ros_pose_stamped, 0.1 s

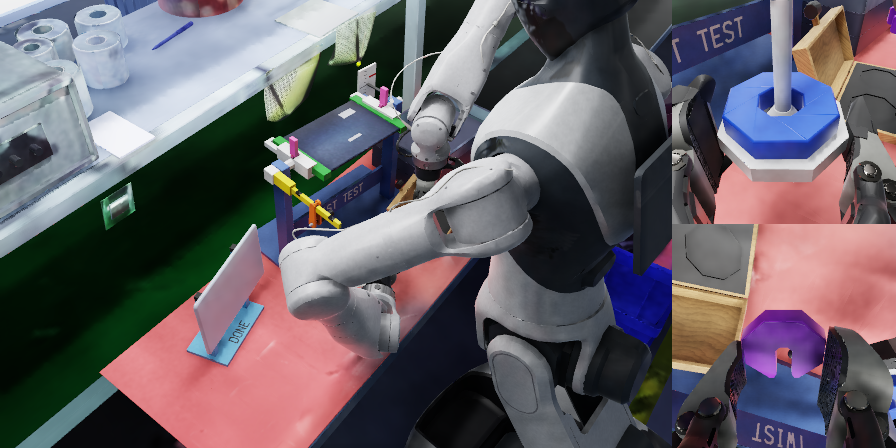R 264 -18 160, -3 -2 -100, -45 89 -1, 44. L 303 85 116, 60 -79 7, -80 -61 0, 68. Camera -311 890 1140, 49 -52 -69, -73 -69 0
right_pose: {position: {x: 0.2643, y: -0.0180, z: 0.1599}, orientation: {x: 0.230, y: -0.973, z: 0.007, w: 0.018}}
right_gripper: {position: 0.0437}
left_pose: {position: {x: 0.3030, y: 0.0847, z: 0.1164}, orientation: {x: 0.612, y: -0.302, z: 0.654, w: 0.326}}
left_gripper: {position: 0.0680}

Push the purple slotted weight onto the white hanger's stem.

right_pose: {position: {x: 0.2646, y: -0.0011, z: 0.1627}, orientation: {x: 0.251, y: -0.968, z: 0.006, w: 0.014}}
right_gripper: {position: 0.0304}
left_pose: {position: {x: 0.3030, y: 0.0847, z: 0.1164}, orientation: {x: 0.613, y: -0.301, z: 0.654, w: 0.326}}
left_gripper: {position: 0.0524}
